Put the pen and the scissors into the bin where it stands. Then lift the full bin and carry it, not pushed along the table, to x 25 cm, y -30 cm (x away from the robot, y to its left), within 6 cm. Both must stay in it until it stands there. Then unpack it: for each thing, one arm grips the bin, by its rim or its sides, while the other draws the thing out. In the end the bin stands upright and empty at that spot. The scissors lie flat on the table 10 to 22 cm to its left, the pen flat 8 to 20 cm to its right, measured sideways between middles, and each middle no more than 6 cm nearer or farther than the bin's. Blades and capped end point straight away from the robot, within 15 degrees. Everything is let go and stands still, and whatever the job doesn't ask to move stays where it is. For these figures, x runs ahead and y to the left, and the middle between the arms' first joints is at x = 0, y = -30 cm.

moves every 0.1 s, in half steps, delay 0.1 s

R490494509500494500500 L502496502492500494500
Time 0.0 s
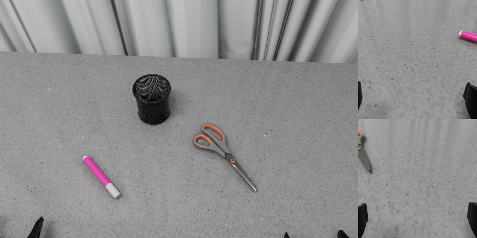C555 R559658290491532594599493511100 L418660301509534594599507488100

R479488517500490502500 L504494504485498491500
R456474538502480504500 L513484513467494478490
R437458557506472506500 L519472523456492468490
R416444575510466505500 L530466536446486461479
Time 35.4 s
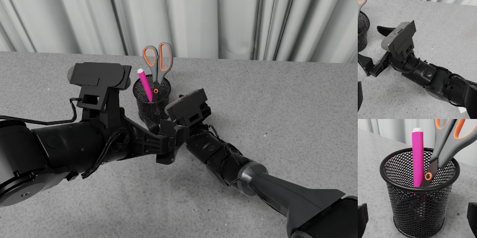C555 R486650361438524574576495565100 L492601316552564557586464463099

R482512529
R478514533
R476516533
R478514531
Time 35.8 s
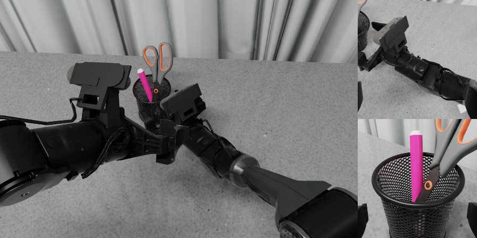C555 R483652366438523575576495565100 L492601316552564557586464463099

R477512527
R479510521
R481508519498502500500
R485504511
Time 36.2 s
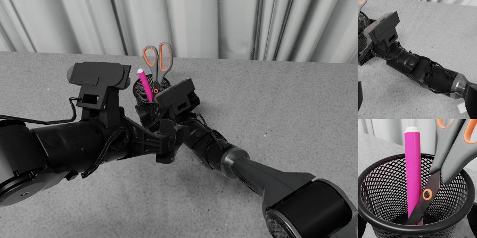C555 R480654371438524575576495565100 L492601316552564557586463463099

R488500507
R490496501
R492494496
R494494496
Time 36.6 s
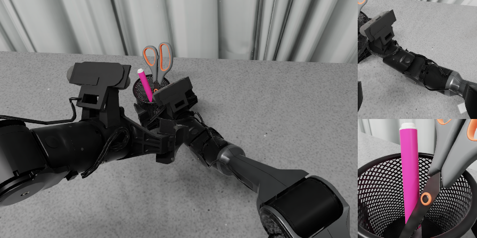C555 R479655373439524575577496564100 L492601316552564557586463463099

R496494494
R496494494
R496494494
R496494494
R498494496
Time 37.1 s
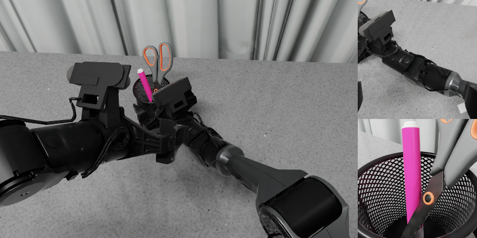C555 R479656373439525575577496564100 L492601316552564557586463463099

R500492498
R500492500
R500492500
R500492500
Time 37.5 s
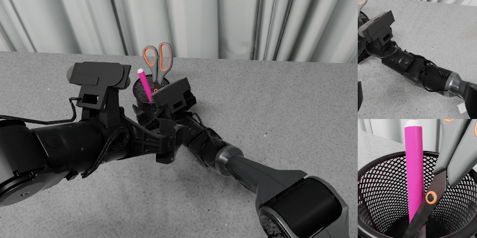C555 R479655372439525575577495564100 L492601316552564557586463463099

R500494500
hold
hold
hold
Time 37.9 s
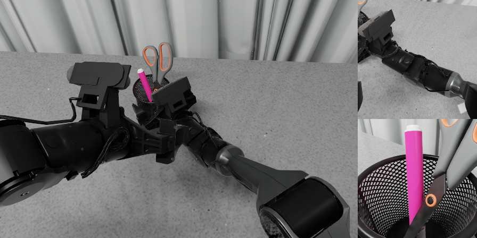C555 R479655372439525575577495564100 L492601316552564557586463463099

hold
R500500500500500500461
R500500500500500500461
R500500500500500500475
R500500500500500500476
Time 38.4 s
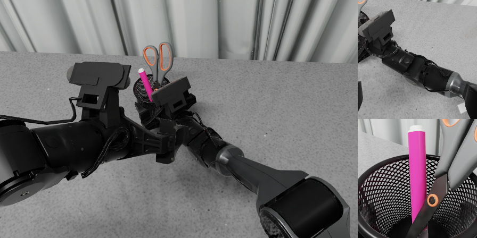C555 R479655372439525575577495564085 L492601316552564557586463463099

R500500500500500500476
R500500500500500500476
R500492500
R500486500
R500466500
R500448498
R499438484
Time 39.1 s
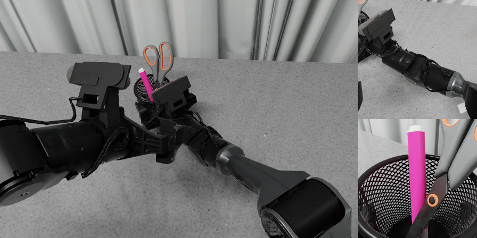C555 R479654372440528575577496563085 L492601316552564557586463463099

R498432470506496504490
R501446442508496504490
R504468418506496502490
R509488399
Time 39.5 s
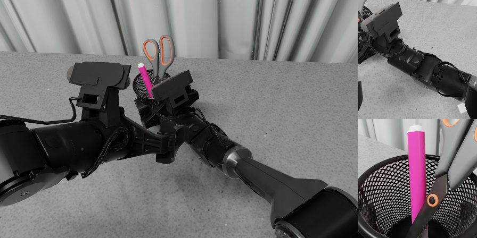C555 R480646364439527574576495564085 L492601316552564557586463463099

R510492395
R512490395506500504490
R513492397506500504490
R513494397506500502490
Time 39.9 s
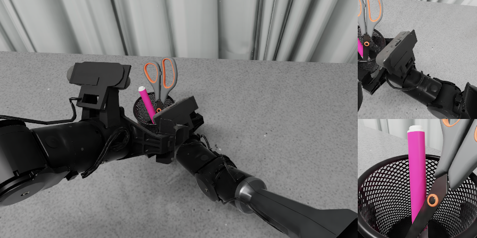C555 R482645346438527574576497565085 L492601316552564557586464463099

R513498399
R513502399
R515504399
R515508401 L500514498498498502500
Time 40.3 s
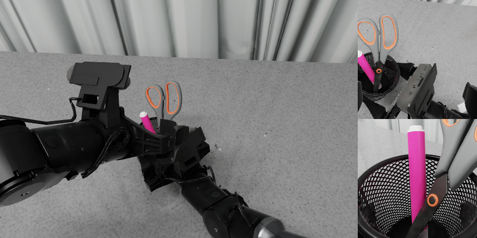C555 R484644327437526573576497565085 L492601316552564557586464463099

R515514405 L500528498496496506500
R512526425504502494490 L498558498493492512500
R511538445504502492490 L498584496491488521500
R505550472504500492490 L496582496491488521500
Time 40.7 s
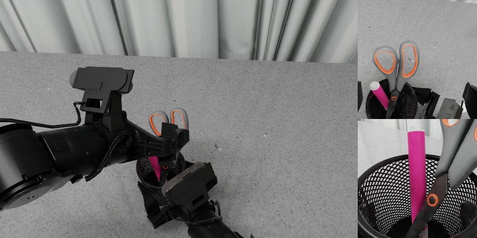C555 R486644313437524574576499565085 L492607316547567557588466467099

R499556488504498492490 L494568496493488516500
R494556496504496492490 L494540498497492510500
R490560499503496490490 L492522498500496508500
R490558499503494490490 L492512498500498506500
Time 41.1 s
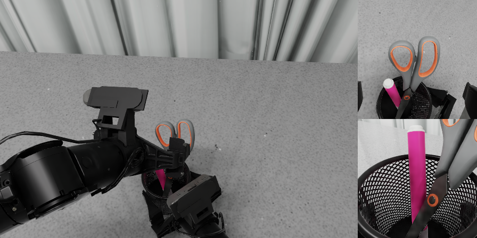C555 R488648312439523576578499563085 L493614316541571556591469472099

R490554499503494490490 L492512498500500506500
R490544499503494490490 L492510498500500506500
R490538499503494490490 L492510498500500506500
R492532498501496490490 L492508500
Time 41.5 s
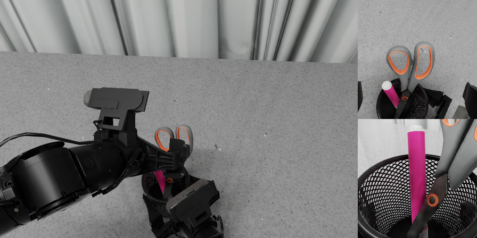C555 R487652311439523575577498563085 L492615316541572556591470472099

R494530498501496490490 L494504500
R494530498501496490490
R494530498501496490490
R494524498502496492490
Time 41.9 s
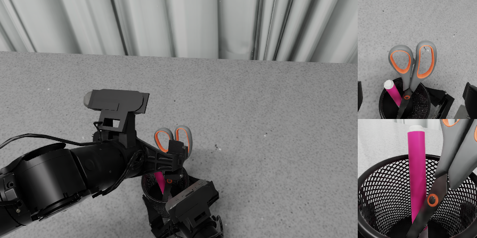C555 R487654312439525575577497564085 L492616316539573556592471473099

R496514498
R498506498
R500506498
R500506498
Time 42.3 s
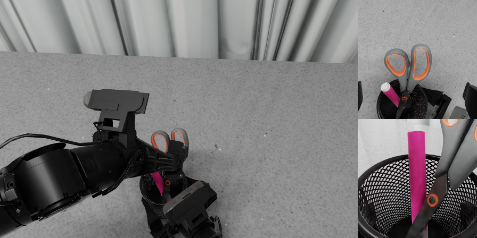C555 R487655311438524575576495565085 L492616316539573556592471473099

R502506500
R502506500
R502506500
R502506500
R502506500
R500504500
R500504498
R500504498
R500504500
R502504500
R502504500
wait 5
L504508506498500502500
L507518510
L513536523492500506500
L520556537486500509500
L528566543483502511500
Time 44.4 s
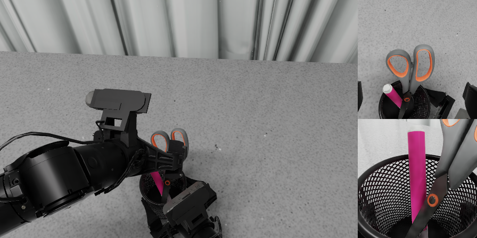C555 R487655311438524575576495565085 L492621318536576554593475473099

L530562544482504509500
L526550537484502507500
L524540529486502507500
L519530519488500507500
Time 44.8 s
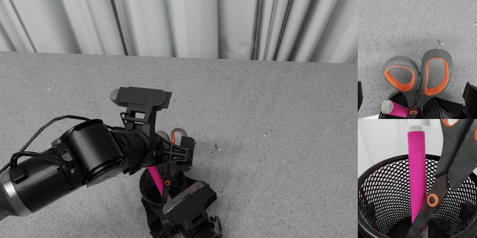C555 R487655311438524575576495565085 L495631324531583547594480474099

L513524515488500507500
L506516508490498505500
L504508504494498500500
hold
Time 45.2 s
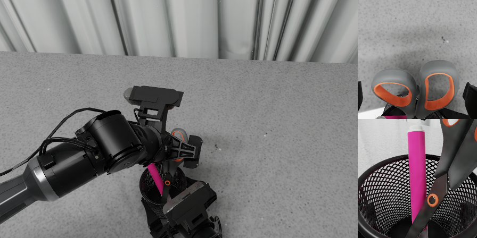C555 R487655311438524575576495565085 L497636326527586544595483474099

L502496500
L502494500
L502494500
L500496500
hold
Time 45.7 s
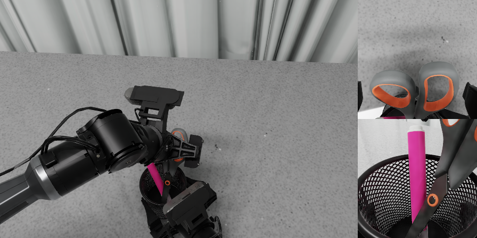C555 R487655311438524575576495565085 L497635326528586543595482475099

hold
hold
hold
L500498498500500500461
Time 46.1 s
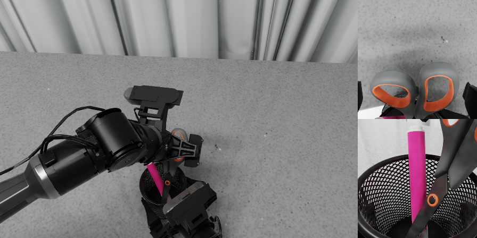C555 R487655311438524575576495565085 L497635326528586543595482475099

L500498500500500500461
L500498500500500500474
L500498500500500500484
L500498500500500500484
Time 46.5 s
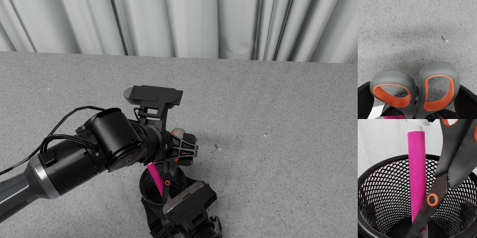C555 R487655311438524575576495565085 L497635326528586543595482475076

L502500500500500500484
L502488500504500500490
L502476502508500498490
L502448504516500495490
L502422506524500493490
L500398506532500490490
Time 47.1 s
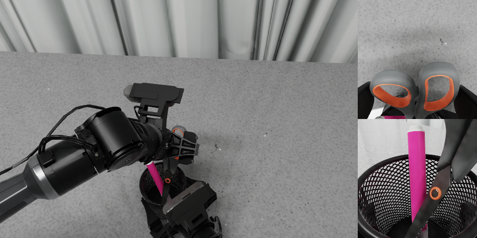C555 R487655311438524575576495565085 L497631327528584547595482474076

L498386506538500490490
L496384504540498490490
L496384504540498490490
L494384504542500490490
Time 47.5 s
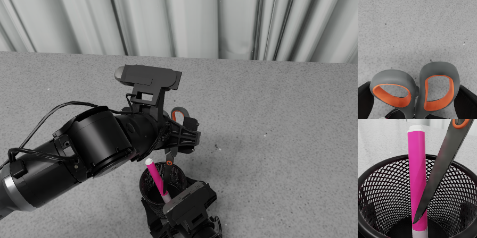C555 R487655311438524575576495565085 L498614327532573561594483471076

L490384507544500492490
L472398505542508506490
L456410504541516518490
L440436501538528538490
